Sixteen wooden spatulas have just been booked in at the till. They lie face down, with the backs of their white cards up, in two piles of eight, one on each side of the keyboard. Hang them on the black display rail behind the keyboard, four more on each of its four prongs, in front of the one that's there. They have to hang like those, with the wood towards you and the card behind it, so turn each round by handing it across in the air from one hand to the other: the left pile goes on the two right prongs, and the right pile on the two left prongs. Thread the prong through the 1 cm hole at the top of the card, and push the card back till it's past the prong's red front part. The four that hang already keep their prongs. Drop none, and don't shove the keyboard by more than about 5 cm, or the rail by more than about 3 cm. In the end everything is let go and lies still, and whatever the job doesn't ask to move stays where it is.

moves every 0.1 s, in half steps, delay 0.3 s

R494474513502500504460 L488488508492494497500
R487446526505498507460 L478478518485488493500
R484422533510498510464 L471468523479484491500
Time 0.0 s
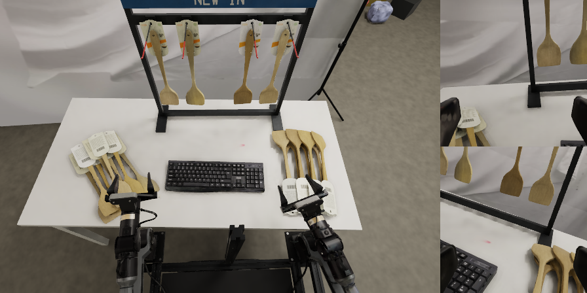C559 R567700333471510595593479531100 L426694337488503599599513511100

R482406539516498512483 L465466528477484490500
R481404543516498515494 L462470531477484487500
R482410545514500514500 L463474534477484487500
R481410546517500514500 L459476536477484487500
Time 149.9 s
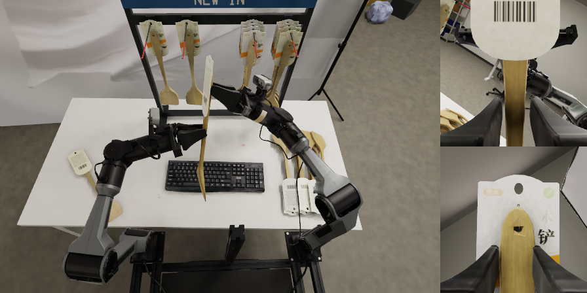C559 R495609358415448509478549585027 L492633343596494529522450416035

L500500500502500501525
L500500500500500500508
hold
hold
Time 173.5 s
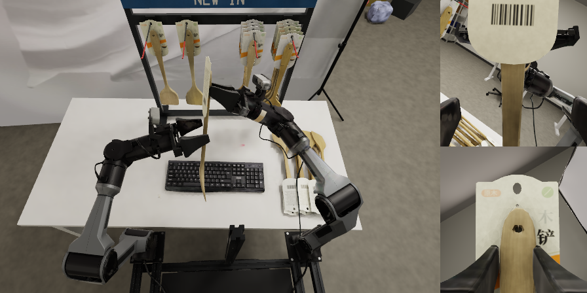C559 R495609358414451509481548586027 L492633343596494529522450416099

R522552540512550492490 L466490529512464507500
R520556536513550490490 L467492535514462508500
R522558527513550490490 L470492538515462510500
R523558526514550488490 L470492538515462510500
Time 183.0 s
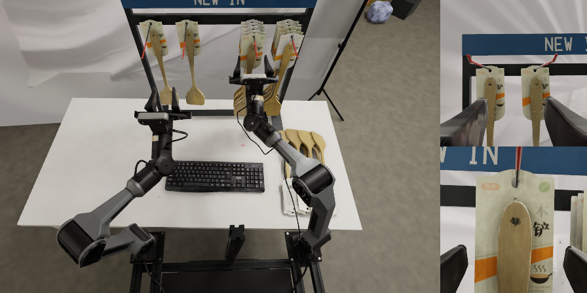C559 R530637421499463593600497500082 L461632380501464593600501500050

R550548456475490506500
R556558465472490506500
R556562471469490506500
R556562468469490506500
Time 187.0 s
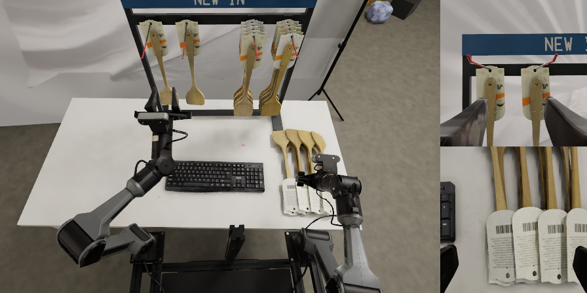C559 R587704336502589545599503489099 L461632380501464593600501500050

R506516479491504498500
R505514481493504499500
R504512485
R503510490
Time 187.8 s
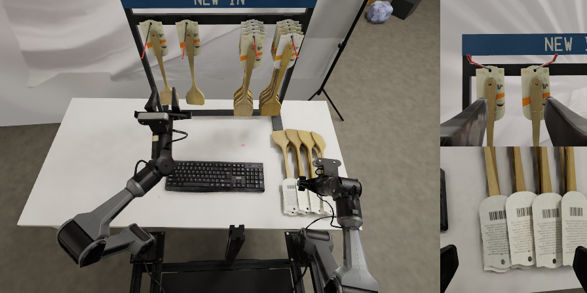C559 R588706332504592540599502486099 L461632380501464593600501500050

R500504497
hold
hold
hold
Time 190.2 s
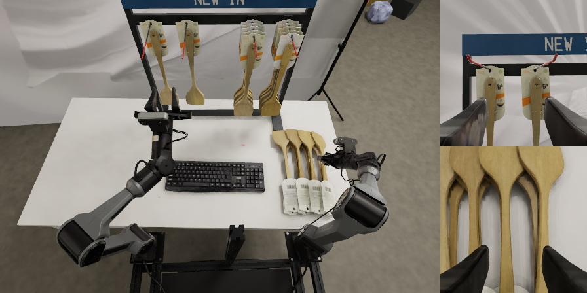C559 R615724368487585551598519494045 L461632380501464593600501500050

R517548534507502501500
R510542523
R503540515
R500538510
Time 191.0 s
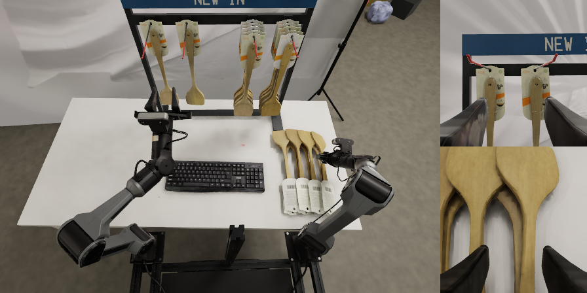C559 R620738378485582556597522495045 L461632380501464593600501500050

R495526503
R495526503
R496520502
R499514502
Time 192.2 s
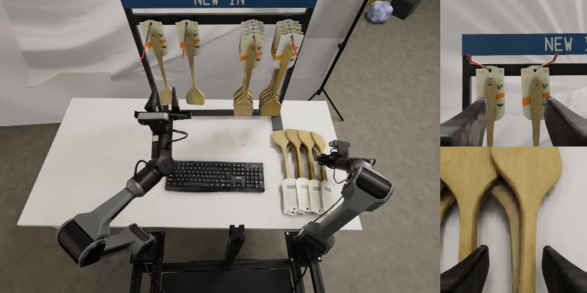C559 R620743378486582556598521494045 L461632380501464593600501500050

hold
R508506499500500500460 L507516478507512508500
R517510498500500500460 L515534453512522517500
R516508500500500500470 L516530454510522516500
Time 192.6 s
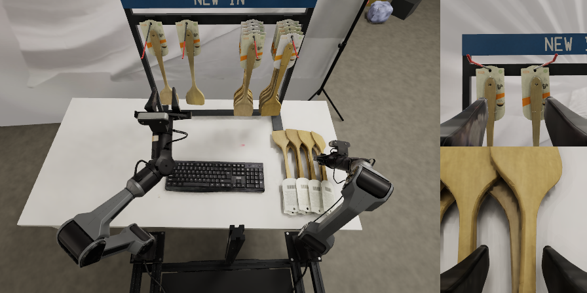C559 R620744379486581556598521494045 L461632380501464593600501500050

R507504501500498503489 L524530447513524518500
R501506498 L526532442515528522500
R498506499 L520526452512522517500
R496496499 L524526447513524518500
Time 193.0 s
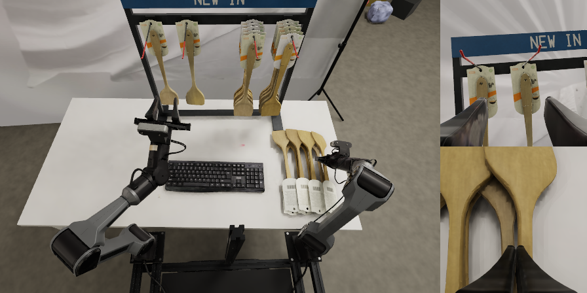C559 R622744379487581557598520493000 L463637374512461591599510491050

R494486498 L527530440515526522500
R494484498 L521524451512522517500
R478462493498494506500 L521520451513522516500
R462438487499488507500 L520518447513522516500
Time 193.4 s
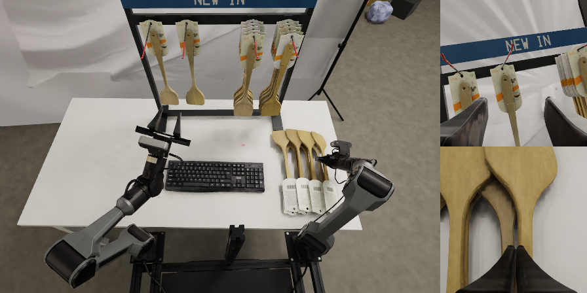C559 R622744379486581557598521494000 L466643366529458586595523480050

R453422485501488508500 L520522442515524517500
R442420482500486510500 L524522437513524518500
R435426479496486512500 L525522436512524517500
R429432474494486513500 L525522436512524517500
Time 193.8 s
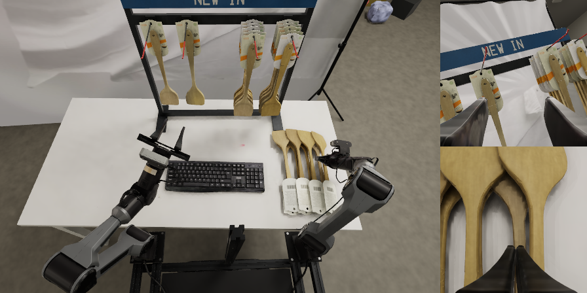C559 R618740377482582554597524496000 L469648358544457579589535470050

R448448482495490509500 L517514452510518510500
R445454482495492509500 L519514451508518512500
R437454480491492511500 L521516445510520513500
R423450477489490514500 L523520436510522516500
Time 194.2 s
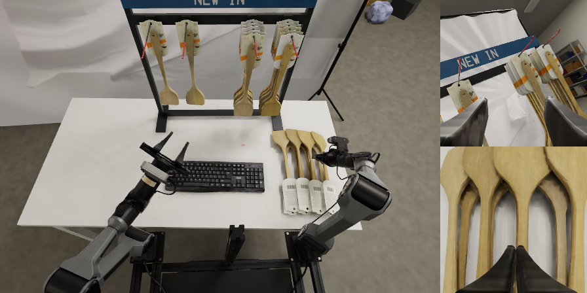C559 R608731374472582550595531502000 L473652348558459570580547462050

R442462480491492511500 L519516451508518512500
R441464484491494511500 L521516451507518513500
R434462486490494513500 L524518447509520515500
R419458486488494516500 L526524442508522519500
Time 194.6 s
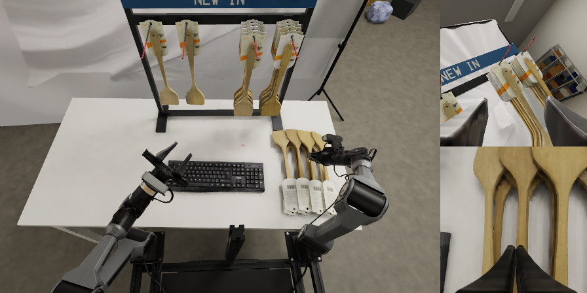C559 R600726371465582545593537504000 L475655341566460563572555459050

R442464490491496511500 L520518455504518514500
R441466494491496511500 L522518459504518514500
R433466495490496513500 L527520460506518515500
R418462496488496516500 L530522455506522518500
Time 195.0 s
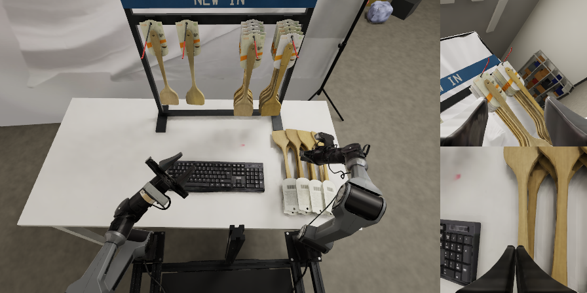C559 R587722368456582537589546504000 L479658332577464553561566456050

R440466495490498513500 L522516466506516512500
R437466499490500513500 L529512477504518511500
R429464502490500515500 L536510487506520512500
R416462502488500518500 L545512492505524517500
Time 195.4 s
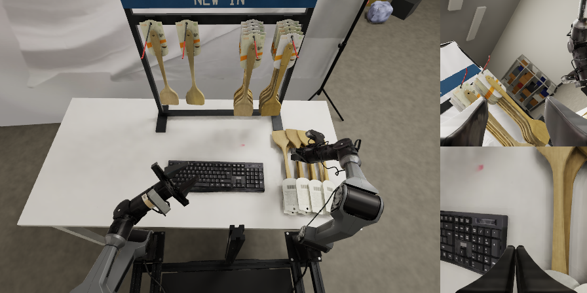C559 R576719367449581529585553502000 L483662325585471544549573453050

R436468503490500515500 L534506496506520512500
R435470502489502514500 L521500496503512505500
R428472501485502516500 L510494497502506501500
R415470501482502519500 L504492498
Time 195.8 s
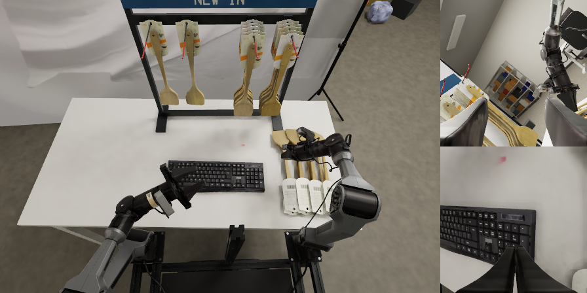C559 R566716367444579524581558498000 L488665323590477536540577451050

R435474502488502516500 L502492501
R435474502488504516500 L502494501
R429472500485504516500 L502494501
R416468500481504518500 L502496501
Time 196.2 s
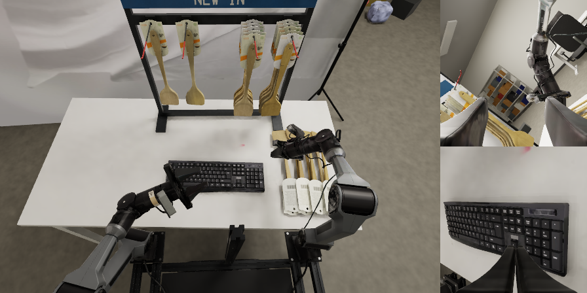C559 R554713367437576518576564492000 L490666323593479531534580451050

R436472500486502514500
R436472497486502514500
R428470494485502516500
R415466494481504518500
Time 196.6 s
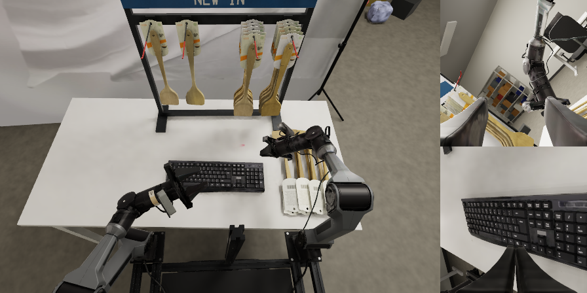C559 R544711367433573513571569486000 L491665323593479531534580450050

R435470495486504514500
R437468493484504513500
R429466492483502515500
R418462491481504518500
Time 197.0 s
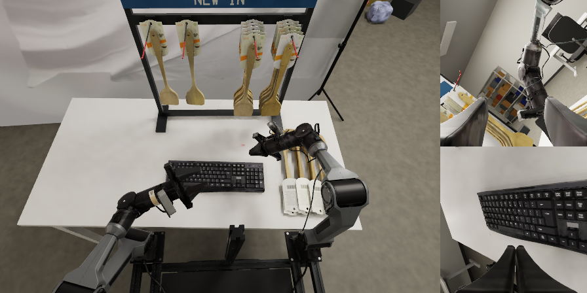C559 R531707366427568507565572478000 L491665323593479530534579450050

R438470491486502514500
R437468489483502515500
R430464488482502516500
R420460485479502519500
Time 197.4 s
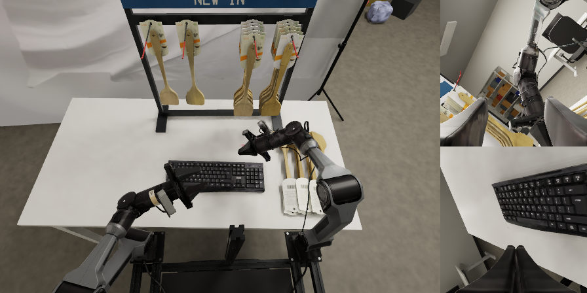C559 R520704365422563502560574469000 L491665323593479530534579450050

R439466487486500514500
R439466487486500517500
R430464485485500519500
R424460486483500522500
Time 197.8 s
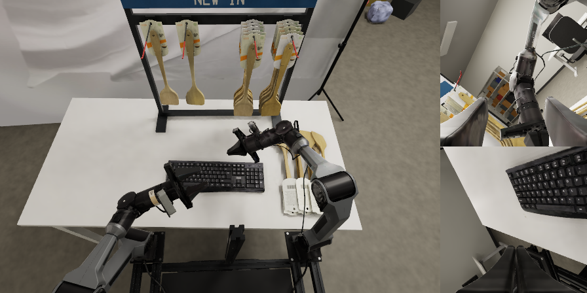C559 R509701363418557496554575461000 L491665323593479531535579450050

R437464489486500517500
R447468493490500515500
R453474495492500514500
R456476498493500515500
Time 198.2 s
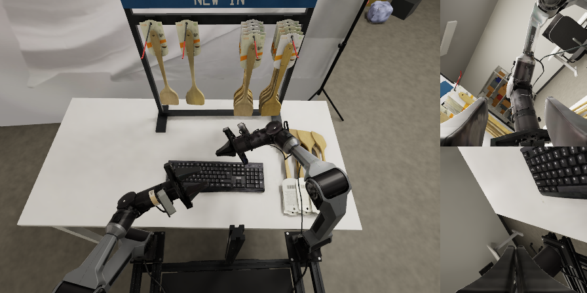C559 R498697360413549491547575455000 L491665323593479531535579450050

R463478499494500513500
R469478501496500512500
R474480500500500510500
R477480500500500510500
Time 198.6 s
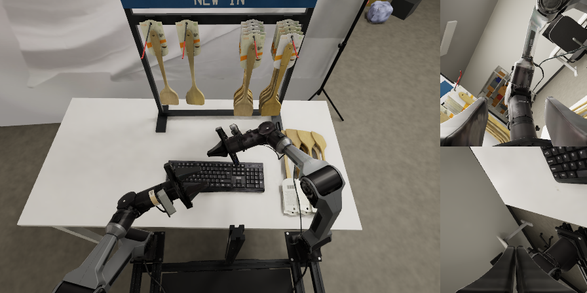C559 R491696358410542487543575450000 L491665323593479531535579450050

R479480501500500510500
R480480502501502508500
R480480502501500508500
R486482502501500506500
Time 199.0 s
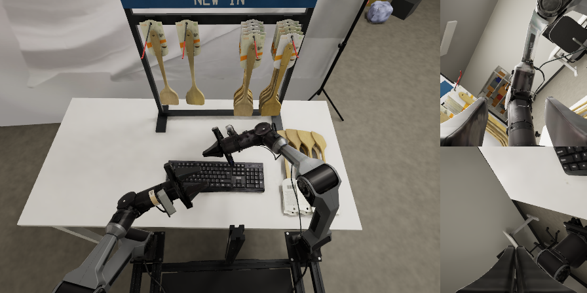C559 R487695358409538486540576448000 L491665323593479531535579450050

R490484503
R496484502
R496484502
R496484502
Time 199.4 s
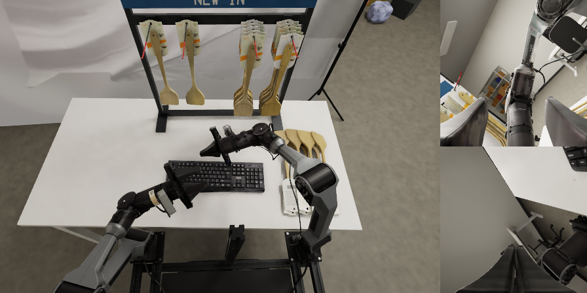C559 R484694358408536485538576447000 L491665323593479531535579450050

R496484502
R497488500
R500492500
R500494500
R500494500
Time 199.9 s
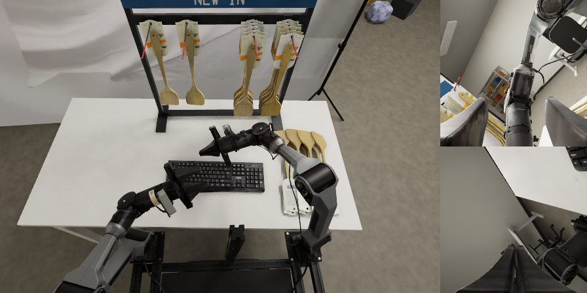C559 R484693358408535485537576447000 L491665323593479531535579450050

R500496500
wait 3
R529506502508502496540
R559514506513504490540
R581524508518504487533
R594532513521504483514
R594534513521504483500
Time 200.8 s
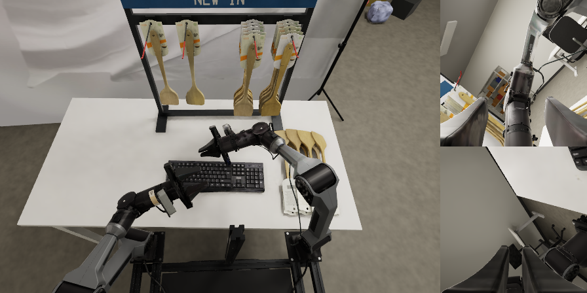C559 R485693358407535486537577448020 L491665323593479531535579450050

R594532511519502482500
R592530509519502482500
R593530508519502482500
R593532508519502482500
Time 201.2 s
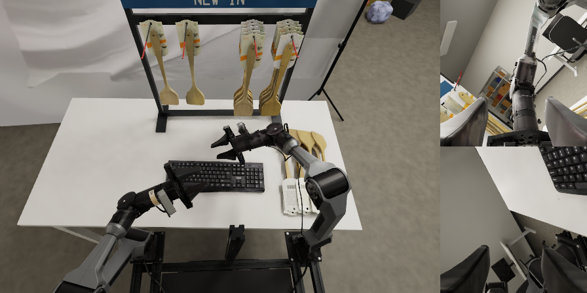C559 R497695361409542494540579454044 L491665323593479531535579450050

R563524501513500487500
R564524500513500487500
R571528500514500486500
R586532504515500484500
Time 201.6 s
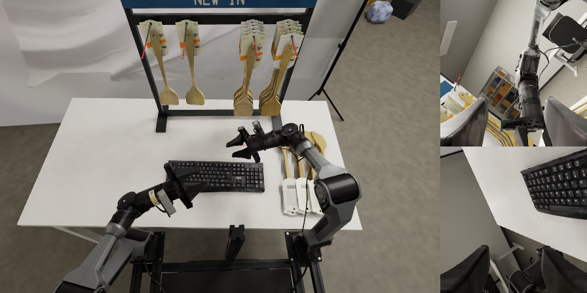C559 R513699364414550503546581462044 L491665323593479531535579450050

R593534505517500482500
R593534502518500481500
R591534501518500481500
R562526496511498486500
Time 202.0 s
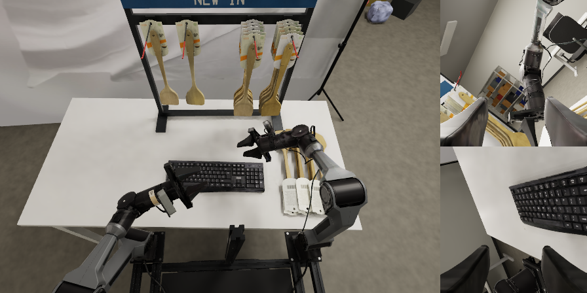C559 R524702367417555509550580468044 L491665323593479531535579450050

R564526497510498487500
R571528498510500485500
R585532499514500483500
R561526495508498486500
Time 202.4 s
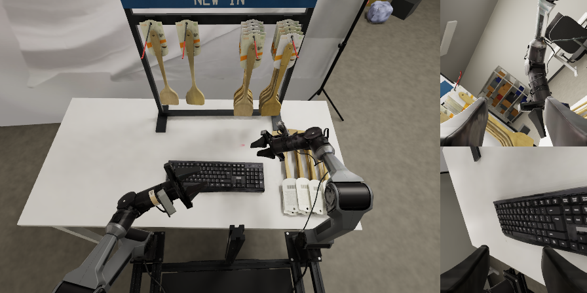C559 R537705368422561516556579475044 L491665323593479531535579450050

R562526496510498485500
R571528498511498483500
R585532499512500482500
R562526496508498486500
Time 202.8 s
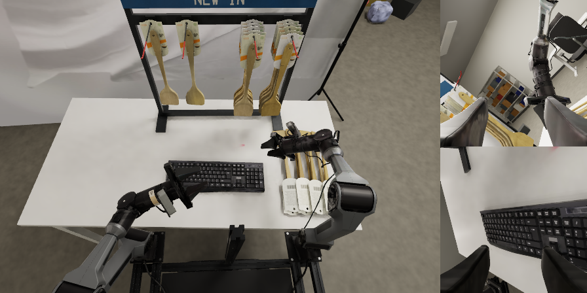C559 R548708370427565521561576479044 L491665323593479531535579450050

R561526497508498486500
R570528502511500483500
R586532504512500482500
R563530501508500486500
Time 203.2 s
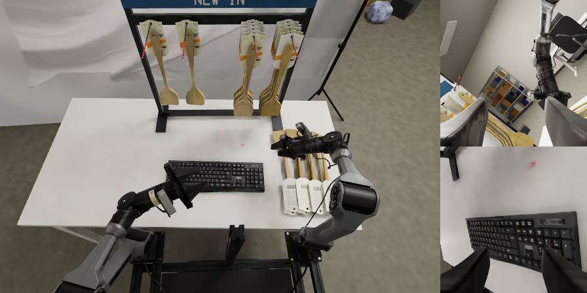C559 R559711371432568526566573484044 L491665323593479531535579450050

R564530503507500485500
R573532504508502483500
R586536507511502480500
R566530507507502485500
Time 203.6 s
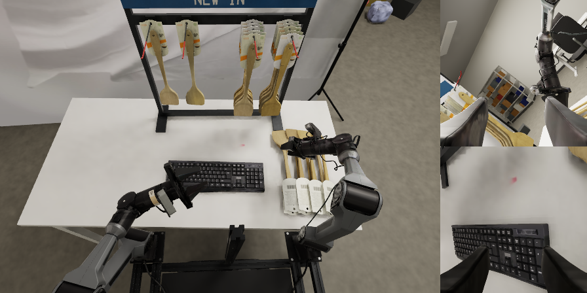C559 R569712372437571532572569489044 L491665323593479531535579450050

R566528507507502485500
R575526509508502483500
R591526511512504479500
R598526512511504476500
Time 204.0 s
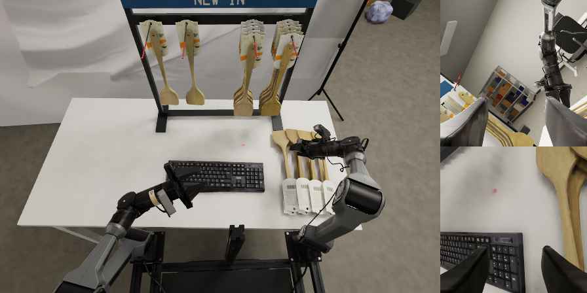C559 R579715373442573537576564491044 L491665323593479531535579450050

R598526512510504477500
R599528510510504477500
R567524505505502484500
R569522504505504484500
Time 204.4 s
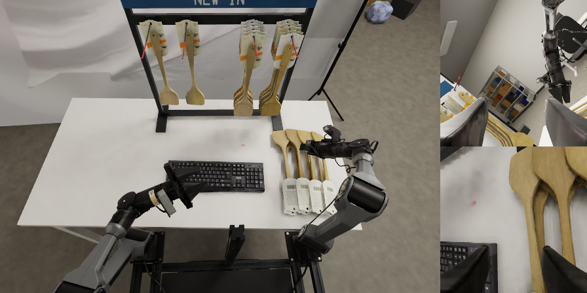C559 R593717376451575544582557493044 L491665323593479531535579450050

R574522503507504482500
R584524503508506481500
R570522502507504482500
R558524500504504485500
